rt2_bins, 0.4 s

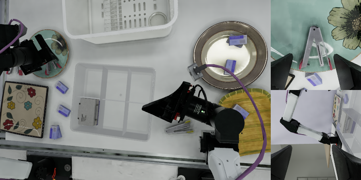R 268 -133 190, 36 93 0, -2 1 -100, 79. L 415 299 39, 25 13 -96, 41 -91 -1, 79. Camera 298 -197 707, 2 20 -98, 1 -98 -20

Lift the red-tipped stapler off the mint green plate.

0 128 128 128 128 128 128 42 128 128 125 127 129 131 40
